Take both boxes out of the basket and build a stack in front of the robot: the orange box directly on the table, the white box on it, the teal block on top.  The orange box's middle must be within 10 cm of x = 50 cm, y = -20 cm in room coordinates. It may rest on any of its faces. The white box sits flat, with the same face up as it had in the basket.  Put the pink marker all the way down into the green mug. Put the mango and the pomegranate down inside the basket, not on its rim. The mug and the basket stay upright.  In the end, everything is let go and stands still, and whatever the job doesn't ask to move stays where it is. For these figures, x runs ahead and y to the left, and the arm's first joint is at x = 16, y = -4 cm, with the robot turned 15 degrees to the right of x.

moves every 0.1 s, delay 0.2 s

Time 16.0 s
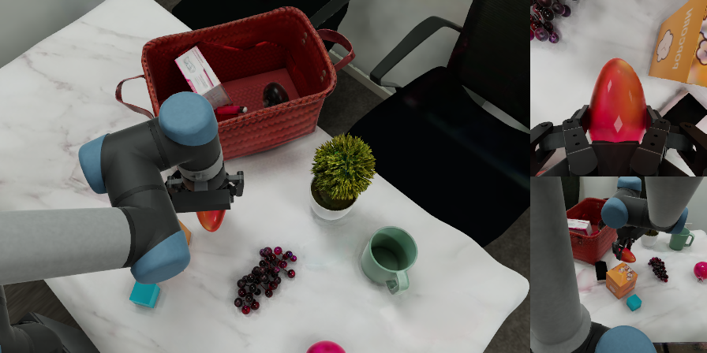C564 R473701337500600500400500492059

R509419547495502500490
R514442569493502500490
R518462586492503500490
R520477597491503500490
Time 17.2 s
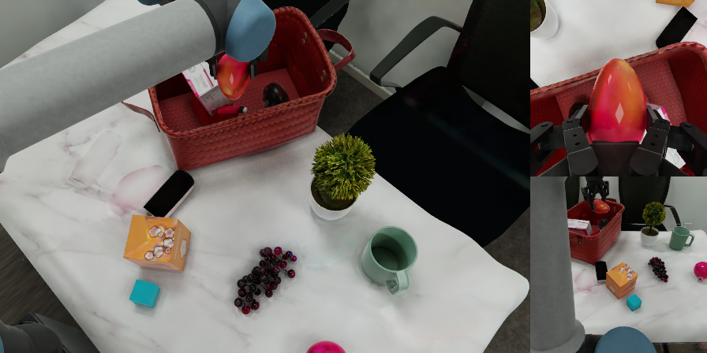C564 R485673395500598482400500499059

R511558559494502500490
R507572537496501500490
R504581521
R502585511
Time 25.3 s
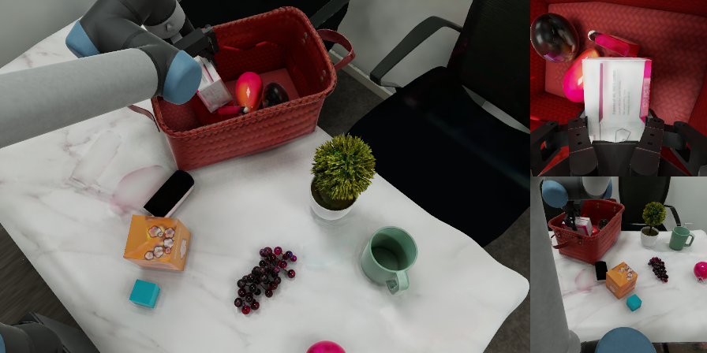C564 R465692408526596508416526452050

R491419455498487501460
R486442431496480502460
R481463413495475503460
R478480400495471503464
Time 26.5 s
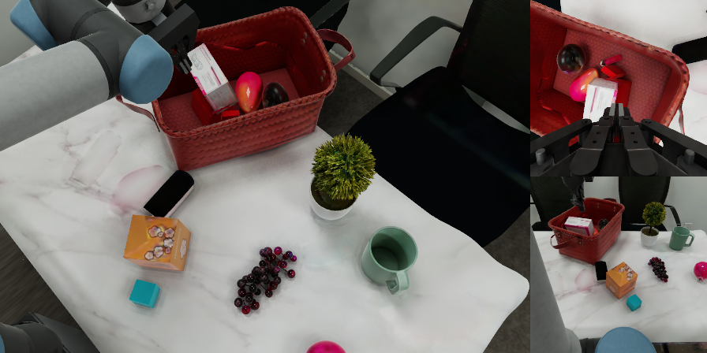C564 R462668389522597509425522438001

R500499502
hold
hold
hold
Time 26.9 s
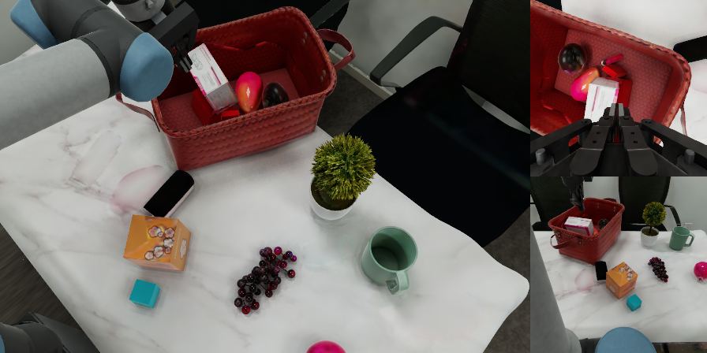C564 R462668390522597509425523438001

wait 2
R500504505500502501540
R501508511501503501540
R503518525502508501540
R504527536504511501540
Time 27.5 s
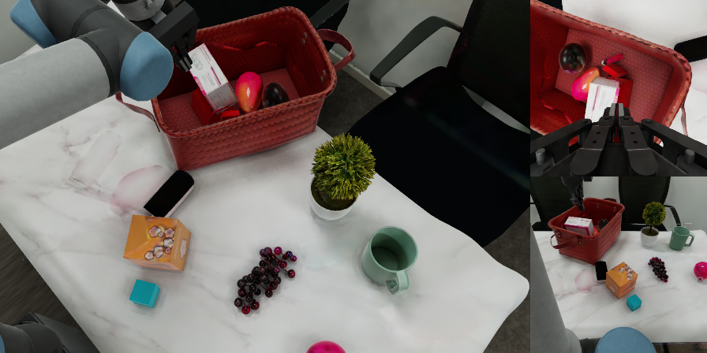C564 R462668391522597509425523438001

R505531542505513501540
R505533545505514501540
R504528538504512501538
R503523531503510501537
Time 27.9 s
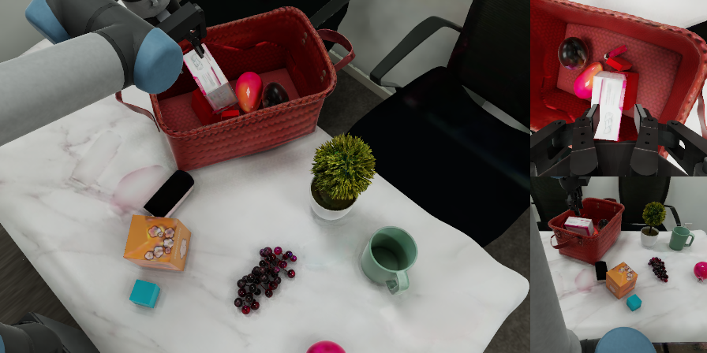C564 R463674399522597510420524446041

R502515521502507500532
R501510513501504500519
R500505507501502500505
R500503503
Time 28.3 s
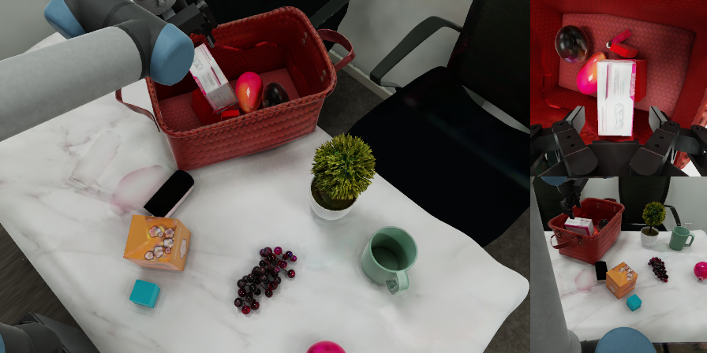C564 R463679406522597511415525453078

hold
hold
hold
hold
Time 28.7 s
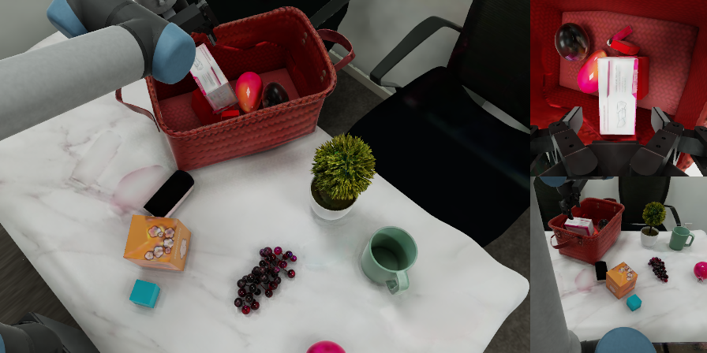C564 R463680407523597511415525453078

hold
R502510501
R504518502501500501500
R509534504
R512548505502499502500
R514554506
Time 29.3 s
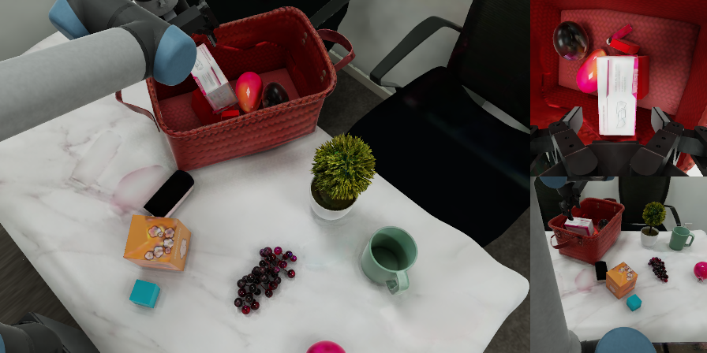C564 R464683407522597512415525454078

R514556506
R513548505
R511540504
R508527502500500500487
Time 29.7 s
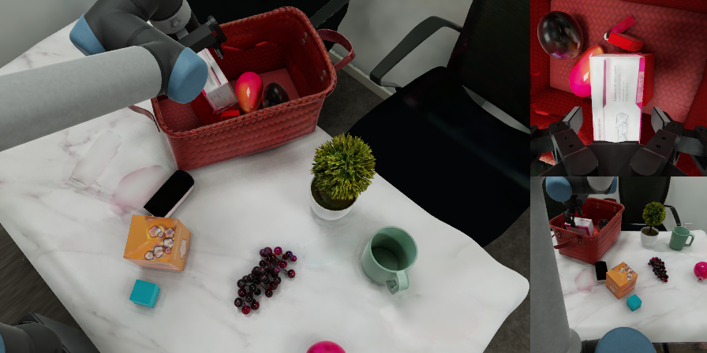C564 R467695409521597513415525453078

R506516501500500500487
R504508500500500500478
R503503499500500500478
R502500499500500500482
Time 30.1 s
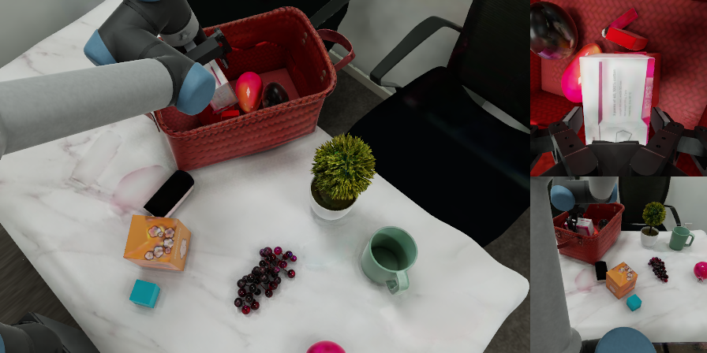C564 R468702410521597513415525453070

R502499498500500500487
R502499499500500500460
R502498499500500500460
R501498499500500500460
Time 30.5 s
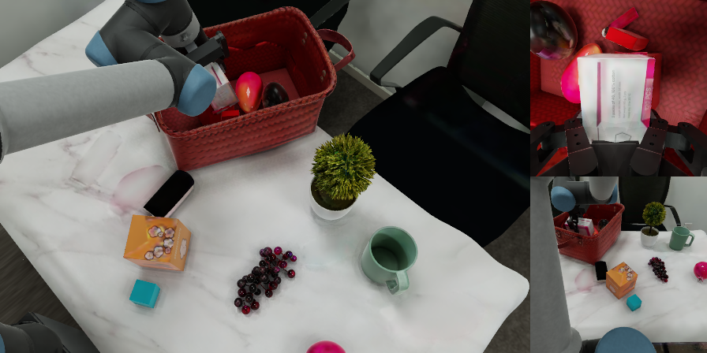C564 R468702410521597513415525453054

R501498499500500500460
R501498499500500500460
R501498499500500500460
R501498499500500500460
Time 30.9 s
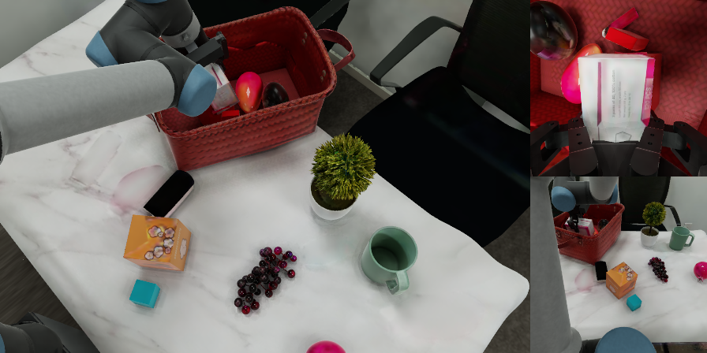C564 R468702410521597513415524453050

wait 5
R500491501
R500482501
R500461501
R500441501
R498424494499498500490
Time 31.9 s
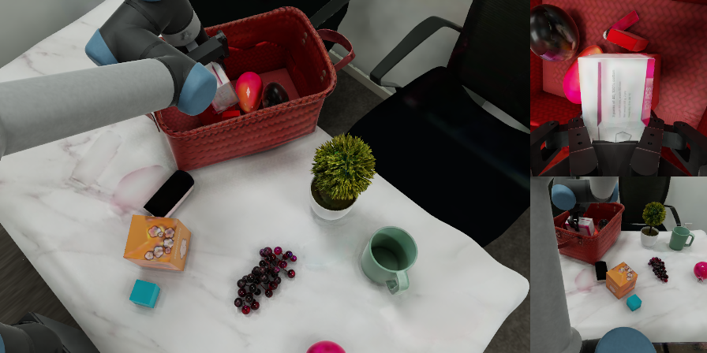C564 R469699409520597513415524453050

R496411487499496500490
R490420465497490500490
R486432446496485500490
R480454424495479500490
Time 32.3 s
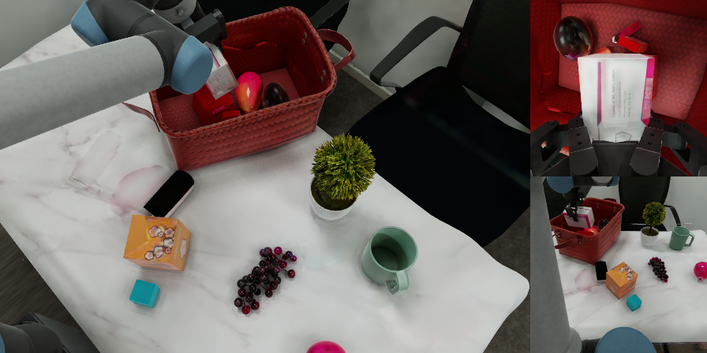C564 R468681408520597513416524451050

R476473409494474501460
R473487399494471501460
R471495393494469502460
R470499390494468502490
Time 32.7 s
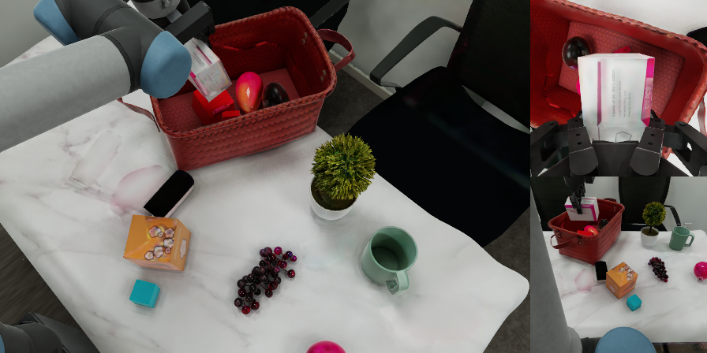C564 R464670389518598512426521436051

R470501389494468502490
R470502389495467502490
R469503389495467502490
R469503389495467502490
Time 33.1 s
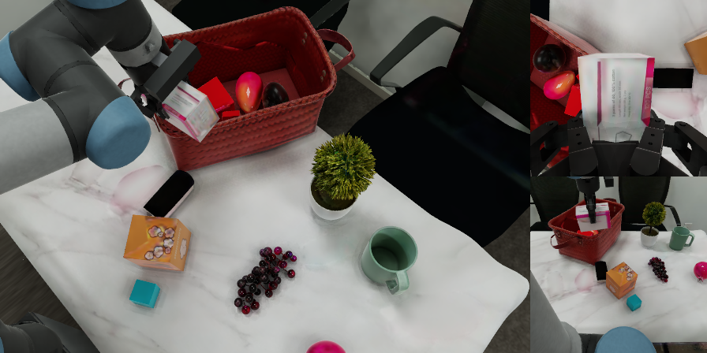C564 R457669363513598511446517418051

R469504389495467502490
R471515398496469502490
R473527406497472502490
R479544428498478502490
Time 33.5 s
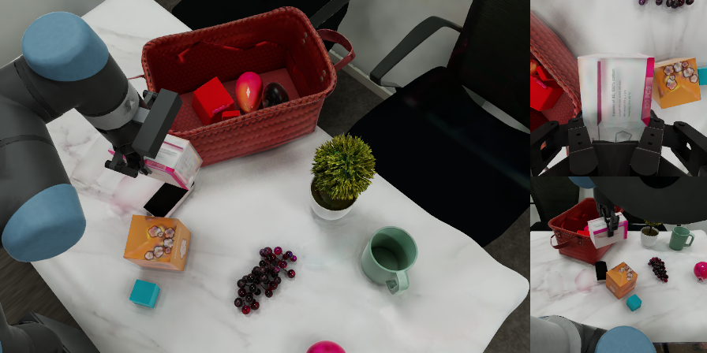C564 R451669336509599510470512405050

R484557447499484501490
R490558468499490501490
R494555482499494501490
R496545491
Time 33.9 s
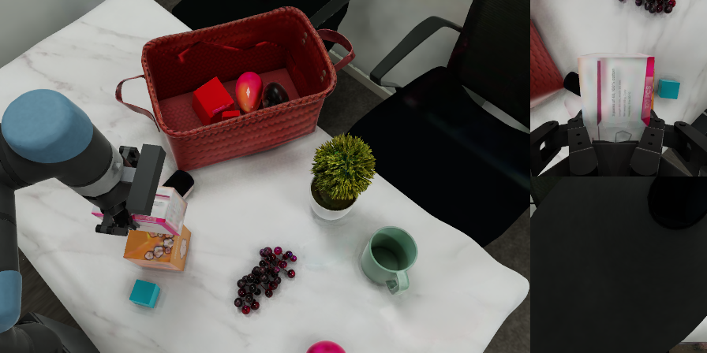C564 R446679319506599510487511401050

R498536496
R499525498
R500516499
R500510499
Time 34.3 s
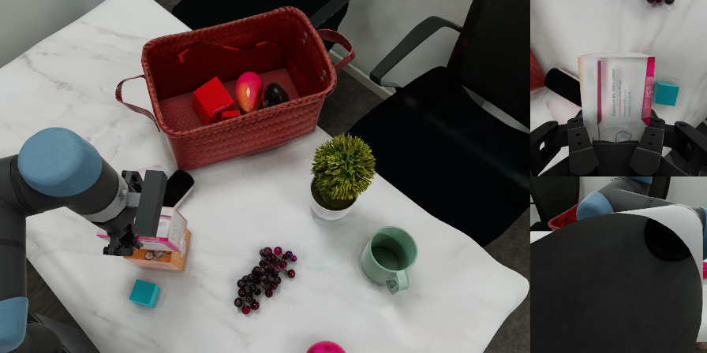C564 R445689317505599510490510401051

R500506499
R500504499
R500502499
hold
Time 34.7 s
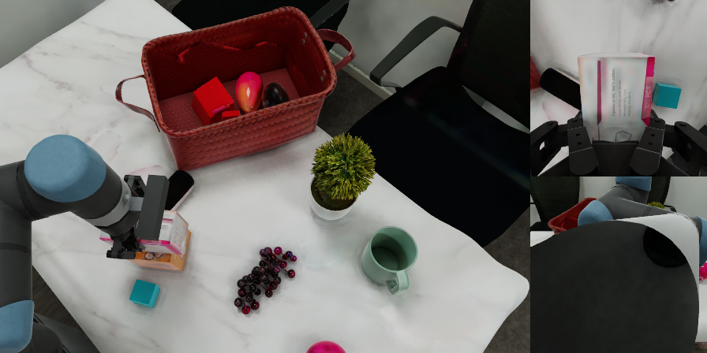C564 R445691317505599510490510401051

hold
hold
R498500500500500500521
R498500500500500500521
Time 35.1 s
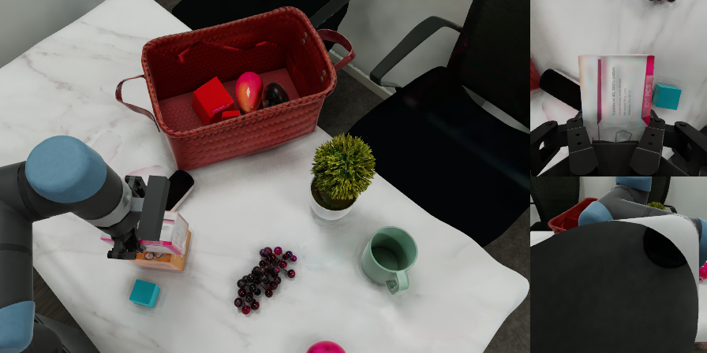C564 R446691317506599510490510401051

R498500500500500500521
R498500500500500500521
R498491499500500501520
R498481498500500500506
